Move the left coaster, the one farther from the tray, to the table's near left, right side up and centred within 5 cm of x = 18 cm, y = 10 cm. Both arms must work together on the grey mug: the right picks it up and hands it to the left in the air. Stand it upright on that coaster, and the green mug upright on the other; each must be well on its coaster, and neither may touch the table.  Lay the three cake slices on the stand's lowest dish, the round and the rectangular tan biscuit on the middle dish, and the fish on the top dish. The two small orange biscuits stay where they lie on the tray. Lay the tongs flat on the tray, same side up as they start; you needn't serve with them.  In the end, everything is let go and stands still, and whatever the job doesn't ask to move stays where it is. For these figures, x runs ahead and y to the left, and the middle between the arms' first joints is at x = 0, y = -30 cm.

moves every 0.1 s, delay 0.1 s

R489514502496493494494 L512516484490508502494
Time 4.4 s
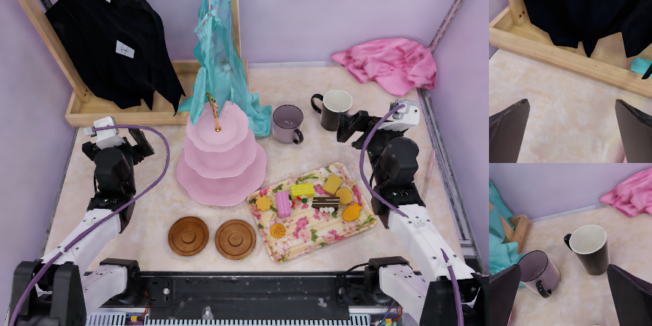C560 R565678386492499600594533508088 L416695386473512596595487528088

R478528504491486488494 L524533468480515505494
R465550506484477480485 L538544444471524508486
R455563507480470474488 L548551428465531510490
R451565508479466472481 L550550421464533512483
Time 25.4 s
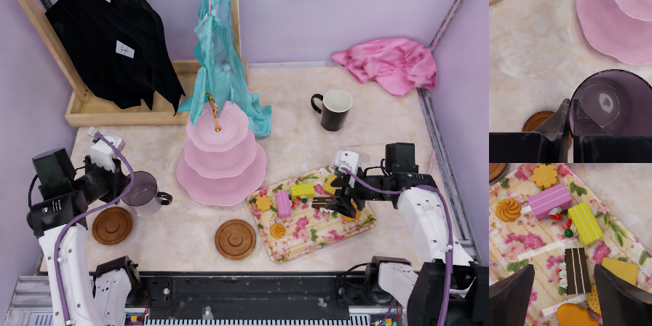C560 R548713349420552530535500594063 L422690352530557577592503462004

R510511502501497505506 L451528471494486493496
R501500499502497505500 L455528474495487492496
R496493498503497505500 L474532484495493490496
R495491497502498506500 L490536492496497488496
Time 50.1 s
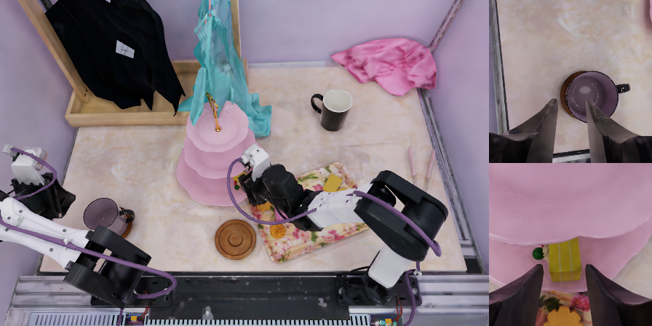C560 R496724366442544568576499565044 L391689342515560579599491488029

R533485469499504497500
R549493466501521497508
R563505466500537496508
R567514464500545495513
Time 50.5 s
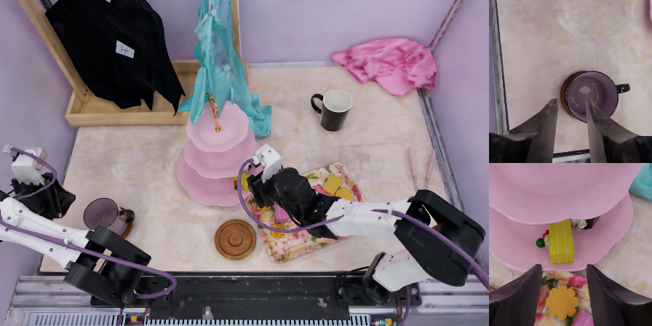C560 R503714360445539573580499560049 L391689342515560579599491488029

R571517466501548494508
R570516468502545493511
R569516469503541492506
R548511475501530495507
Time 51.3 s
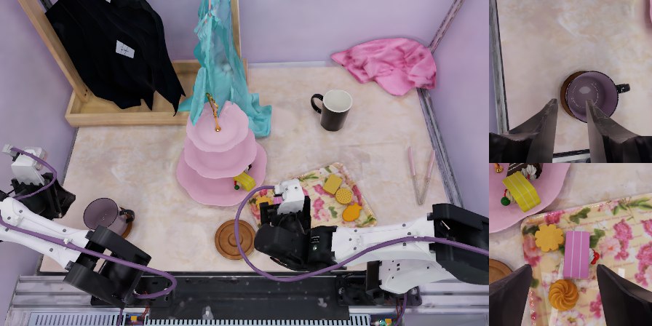C560 R516716342484542589599505515067 L391689342515560579599491488029

R518503500503505493500
R516502500503504493500
R515501500503504493500
R513501500503503494500
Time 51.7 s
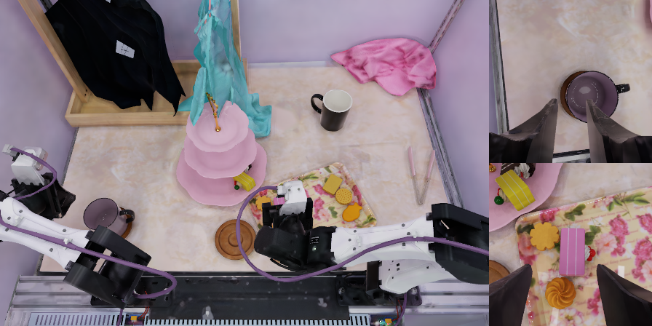C560 R518717341487542590599504512067 L391689342515560579599491488029

R510500500503502495500
R506500501502501497500
R504500501
R502501500
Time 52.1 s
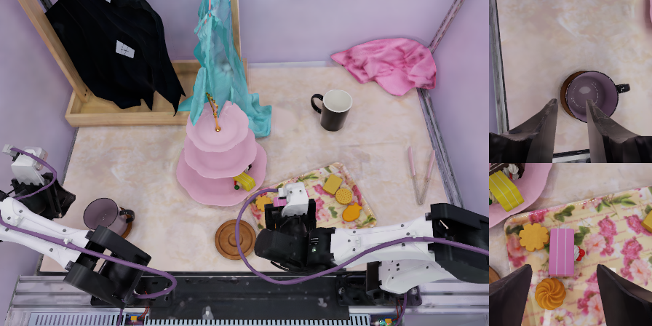C560 R520717341491540591599500510067 L391689342515560579599491488029

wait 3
R494509500500500503500
R488517499500501505500
R487523501500501505495
R489526501500500504495
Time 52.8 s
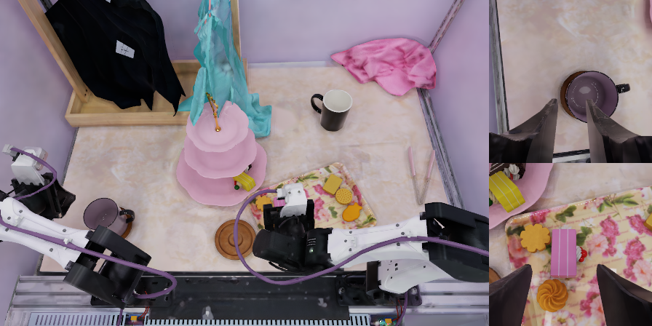C560 R519719342491540591600500510066 L391689342515560579599491488029

R494521504500500504500
R495517505500500504500
R495515507500499503500
R497515507
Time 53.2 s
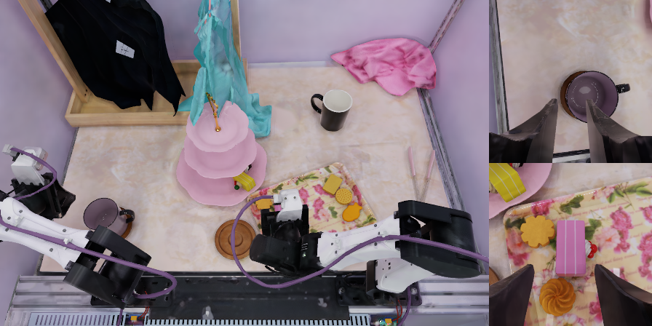C560 R517725342490539591600501510063 L391689342515560579599491488029

R502517507499500499500
R504519506498500498500
R503515504
R503512502
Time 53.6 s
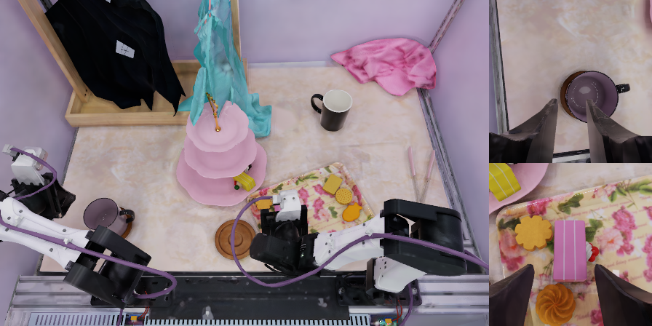C560 R518729344492539592600500509063 L391689342515560579599491488029

R501507501
R500506500
R501507500498498500460
R501507500498498499460
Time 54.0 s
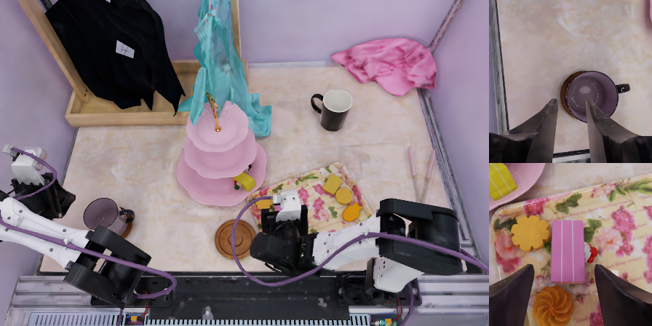C560 R518729344492538592600500508057 L391689342515560579599491488029

R501506500498498499460
R499505499498499499469
R499504499498499500471
R500503499499499500471
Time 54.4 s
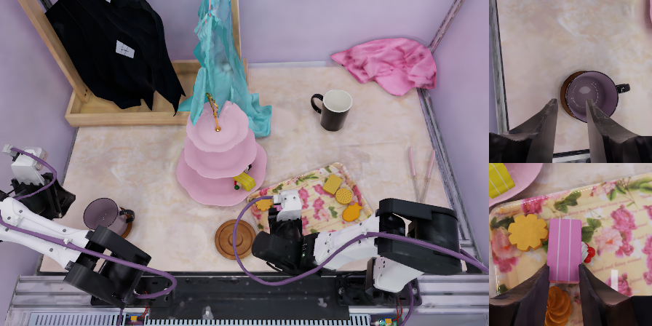C560 R518730344492539592600500509030 L391689342515560579599491488029

R500502499499499500471
R500502498
R500502498
R500502498
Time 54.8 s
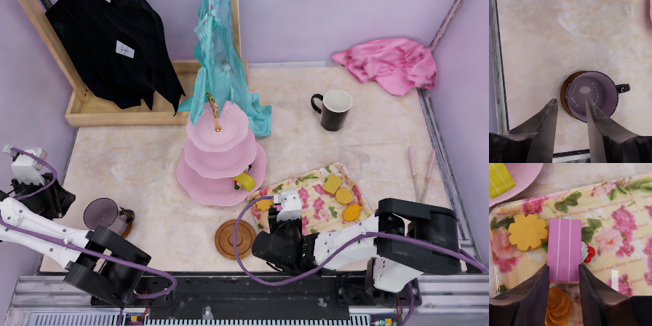C560 R518730344491539592600500509030 L391689342515560579599491488029

R500502498
R500502498
R500502499
R500502499
R500502499
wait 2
R508490498498500494490
R516480496497500489490
R507465494495501492490
R495453494494502497490
R458452494497502507490
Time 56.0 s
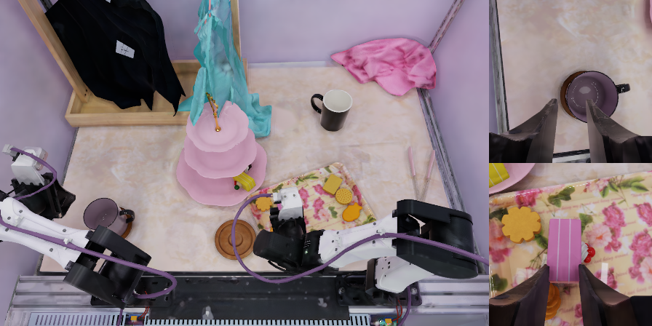C560 R520727343492545589599493512030 L391689342515560579599491488029

R431457492498501514490
R415469493500498514490
R409476497500496511490
R417479510502497511490
